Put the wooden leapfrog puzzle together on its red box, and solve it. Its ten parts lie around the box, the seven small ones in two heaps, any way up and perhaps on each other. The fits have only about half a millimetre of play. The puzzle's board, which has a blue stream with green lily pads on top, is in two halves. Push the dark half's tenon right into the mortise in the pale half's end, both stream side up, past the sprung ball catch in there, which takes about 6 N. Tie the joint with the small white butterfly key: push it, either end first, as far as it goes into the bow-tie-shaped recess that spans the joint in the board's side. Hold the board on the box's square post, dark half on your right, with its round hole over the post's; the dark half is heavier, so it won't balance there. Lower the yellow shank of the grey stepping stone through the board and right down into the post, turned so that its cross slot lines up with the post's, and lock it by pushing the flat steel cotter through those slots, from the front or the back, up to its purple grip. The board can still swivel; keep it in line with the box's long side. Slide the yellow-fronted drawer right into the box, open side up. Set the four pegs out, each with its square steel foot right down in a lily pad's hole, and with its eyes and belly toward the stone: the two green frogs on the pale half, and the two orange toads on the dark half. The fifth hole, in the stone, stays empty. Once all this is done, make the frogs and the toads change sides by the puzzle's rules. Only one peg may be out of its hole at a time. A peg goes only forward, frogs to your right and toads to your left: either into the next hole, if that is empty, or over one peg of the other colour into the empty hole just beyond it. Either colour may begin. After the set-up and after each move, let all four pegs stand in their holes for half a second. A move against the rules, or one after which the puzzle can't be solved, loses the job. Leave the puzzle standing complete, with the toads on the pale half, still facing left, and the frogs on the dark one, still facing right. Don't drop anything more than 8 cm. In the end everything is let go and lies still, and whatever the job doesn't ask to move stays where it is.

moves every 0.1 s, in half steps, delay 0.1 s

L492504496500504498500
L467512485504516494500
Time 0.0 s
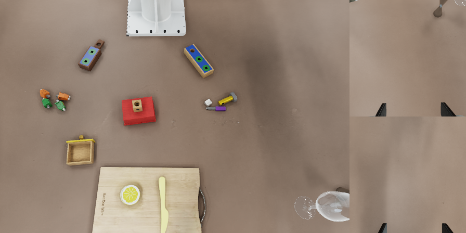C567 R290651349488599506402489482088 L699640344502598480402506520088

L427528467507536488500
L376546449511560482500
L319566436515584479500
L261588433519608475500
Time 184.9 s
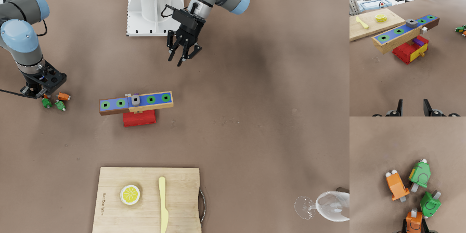C567 R385699352476597497451485414026 L506681378461573444417500556038

R496470500
R498440500
R498440500
R500452500
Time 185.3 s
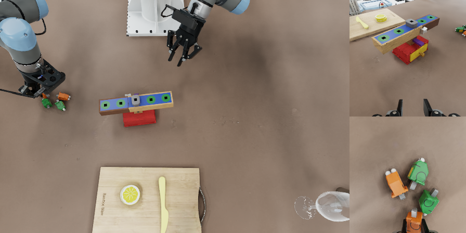C567 R385696352476597497451485414026 L506681378461573444417500556038

R500470500
R500484500
R500492500
R500496500
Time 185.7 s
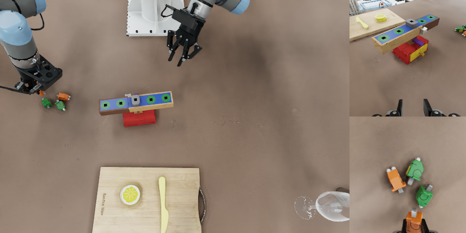C567 R385692352476597497451485414026 L506681378461573444417500556038

hold
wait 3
R500504504500504498490
R497510518498514494490
R492516536497528486490
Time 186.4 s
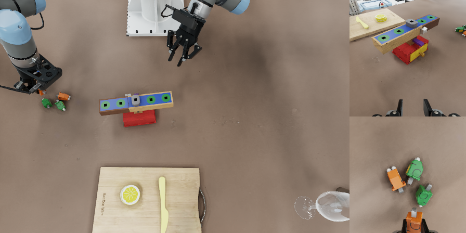C567 R385691352476597497450485415026 L506681378461573444417500556038

R487518560495542478490
R485518577495556472490
R482512591497564468490
R480506595499566468490
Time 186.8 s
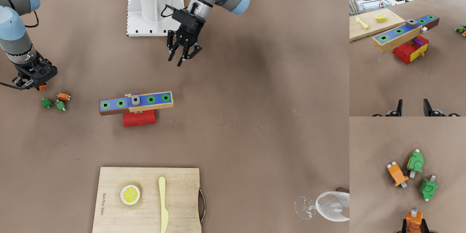C567 R383693358483599498437488424026 L506681378461573444417500556038

R482500589503560470490
R485496571503546476490
R490496550503532484490
R495496530502518490490
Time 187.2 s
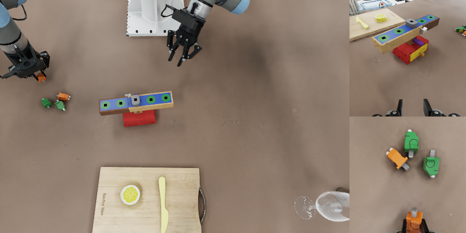C567 R381694368496600501419497442026 L506681378461573444417500556038

R497498518502510496490
R500498510
R502498506
hold
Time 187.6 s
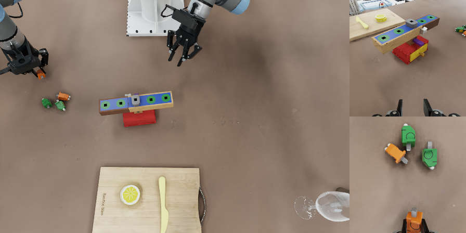C567 R380694371498600502415500447026 L506681378461573444417500556038

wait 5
R500504498
R500508498
R500512498
R500514498
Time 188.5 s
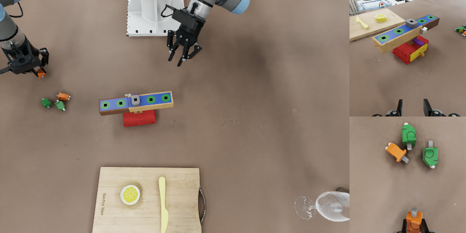C567 R380694372498600503415500447026 L506681378461573444417500556038

R500514498
R500512498
R500510498
R502510498
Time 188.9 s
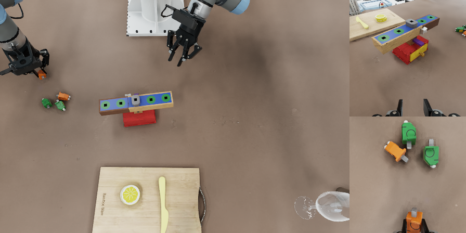C567 R380695372498600503415500447026 L506681378461573444417500556038

R502510498
R502510498
R502510498
R502510498
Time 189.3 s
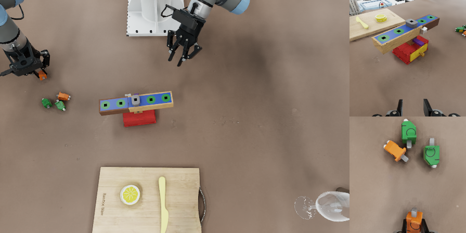C567 R380696372498600503415500447026 L506681378461573444417500556038

R500508498
R500508498
R500508498
R502510498
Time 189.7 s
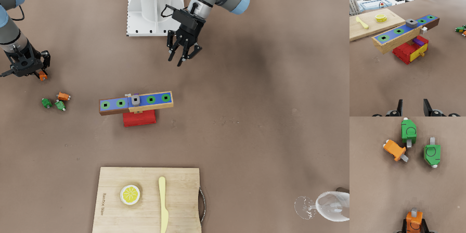C567 R380697372498600503415500447026 L506681378461573444417500556038

R502510498
R502508498
R502506498
hold
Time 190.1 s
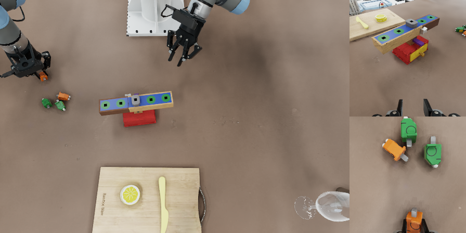C567 R380698372498600503415500447026 L506681378461573444417500556038

hold
hold
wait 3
R500498500502500502518
R500498500502500502518
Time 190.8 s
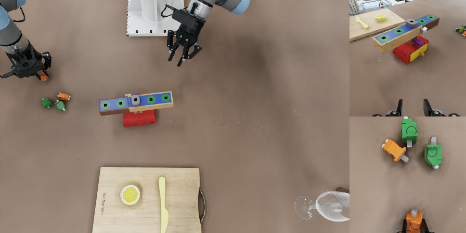C567 R380699371498600502415500447026 L506681378461573444417500556038

R498498502502500502518
R498498500500500500518
R500498500500500500517
hold
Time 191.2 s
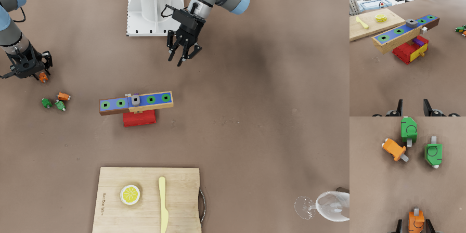C567 R380699371498600503415500447043 L506681378461573444417500556038

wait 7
R500466500
R500430500
R500398500
R500376500
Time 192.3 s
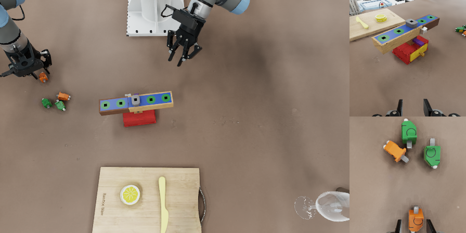C567 R380694371498600503415500447044 L506681378461573444417500556038

R500398500
R498428502
R498458502
R498480502
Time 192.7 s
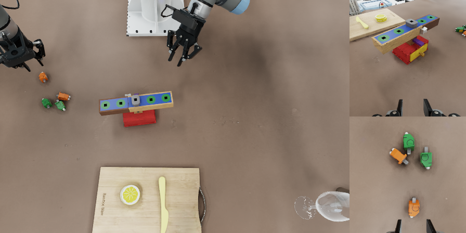C567 R380683371498600503415500447044 L506681378461573444417500556038

R500490500
R500496500
hold
hold
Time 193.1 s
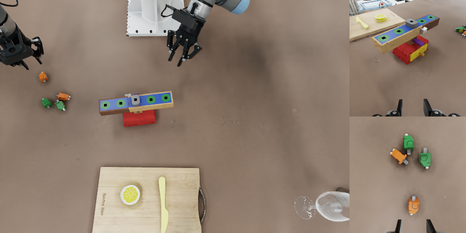C567 R380681372498600503415500447044 L506681378461573444417500556038

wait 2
R500504500498498500500
R498514498492496500500
R498528496484492497500
R494544494474488497500
